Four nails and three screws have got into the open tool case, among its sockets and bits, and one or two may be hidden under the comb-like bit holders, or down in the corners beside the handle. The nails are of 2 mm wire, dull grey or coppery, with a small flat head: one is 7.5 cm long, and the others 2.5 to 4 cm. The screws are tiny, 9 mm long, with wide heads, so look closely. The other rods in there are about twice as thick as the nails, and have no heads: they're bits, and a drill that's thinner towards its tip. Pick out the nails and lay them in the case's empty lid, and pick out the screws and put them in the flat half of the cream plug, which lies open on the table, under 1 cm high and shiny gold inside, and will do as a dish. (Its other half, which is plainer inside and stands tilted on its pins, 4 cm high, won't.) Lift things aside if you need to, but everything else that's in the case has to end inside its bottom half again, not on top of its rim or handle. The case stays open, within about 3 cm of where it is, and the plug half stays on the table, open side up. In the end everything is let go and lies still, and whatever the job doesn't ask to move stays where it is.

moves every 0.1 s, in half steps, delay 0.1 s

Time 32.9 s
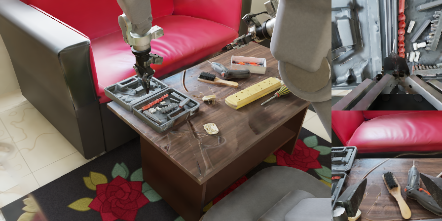C537 R563634530441557557569498573089e681578435 L482669500507600505564499423001e478532431

L430506541493488509499
L441512534495490509499e553550531
L463534518497494506499e552562521
L485550511
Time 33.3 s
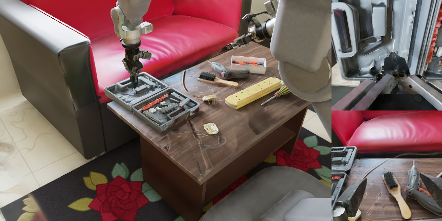C537 R563634530441557557569498573089e681578435 L469670509500600500569500428001e490540439

L496552500
L494542497
L489524495500500502514
L498510498500498500509
